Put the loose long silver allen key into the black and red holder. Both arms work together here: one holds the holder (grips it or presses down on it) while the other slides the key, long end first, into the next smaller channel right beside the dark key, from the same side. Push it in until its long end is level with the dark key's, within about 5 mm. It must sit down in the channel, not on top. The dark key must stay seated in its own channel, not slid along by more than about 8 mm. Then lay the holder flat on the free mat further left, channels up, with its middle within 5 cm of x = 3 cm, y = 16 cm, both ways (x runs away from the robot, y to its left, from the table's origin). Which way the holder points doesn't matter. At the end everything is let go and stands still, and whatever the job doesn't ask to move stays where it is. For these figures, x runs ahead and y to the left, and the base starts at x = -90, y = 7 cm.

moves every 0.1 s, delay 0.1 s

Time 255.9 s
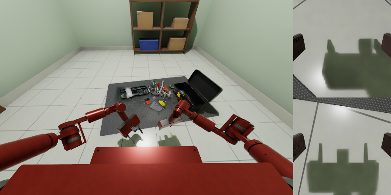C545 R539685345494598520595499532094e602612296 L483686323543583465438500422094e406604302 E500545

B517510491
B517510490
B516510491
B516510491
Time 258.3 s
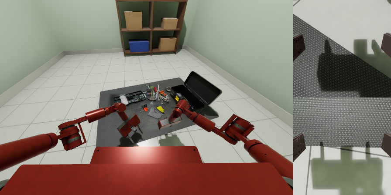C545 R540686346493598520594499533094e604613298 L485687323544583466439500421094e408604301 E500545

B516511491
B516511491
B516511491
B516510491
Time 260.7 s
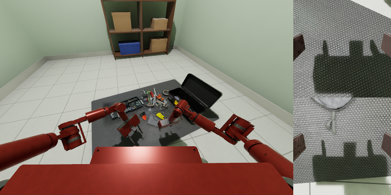C546 R536687344494598520595499531094e599614294 L480688322543583465437500423094e403606303 E500545

B516510491
B516510491
B516511491
B516511491
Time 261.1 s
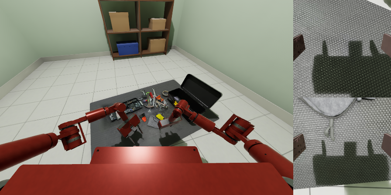C545 R536682343494598520595499532094e599609294 L480683321543583465438500422094e403600301 E500545

B516511491
B516510491
B516510491
B516510490
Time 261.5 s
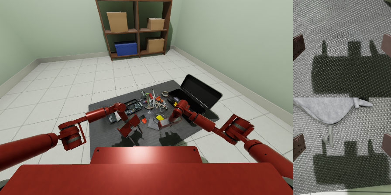C544 R539680346494598520595499532094e603606297 L484680324543583465438500422094e406598303 E500545

B516510490
B516510491
B516510491
B516511491
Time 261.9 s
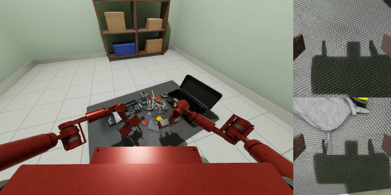C545 R543684347494598520594499533094e607610299 L488684325544583466438500421094e411602304 E500545

B516511491
B516511490
B516510491
B516510490
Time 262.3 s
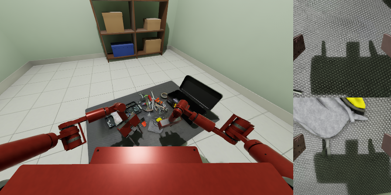C545 R535689348494598520595499531094e598616299 L479690326543583465437500422094e401608306 E500545

B516510490
B516510491
B516511491
B516511491
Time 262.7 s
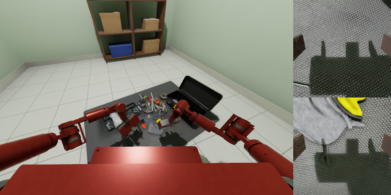C545 R540685347494598520595499533094e604612298 L485686324543583465438500421094e407604304 E500545

B516511491
B516510491
B516510491
B515510491
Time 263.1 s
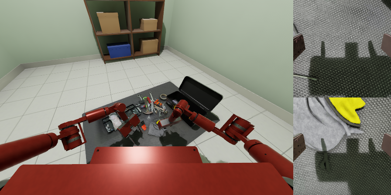C545 R536684343494598520595499532094e599610294 L480685321543583465438500422094e403602300 E500545

B515510491
B515511490
B516511490
B516511491
